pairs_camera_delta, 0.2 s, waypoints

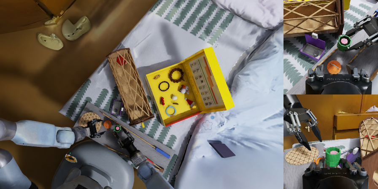R -141 205 1352, -56 -74 38, 80 -59 3, 41. L -225 185 1334, 49 -7 87, 21 98 -4, 64. Camera 1460, 0 -5 -100

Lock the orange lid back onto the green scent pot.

R: position x=+0 y=+0 z=+0 grip=-41 | L: position x=-4 y=+2 z=+13 rotation rx=-0.3 ry=-0.1 rz=-0.3 grip=+2
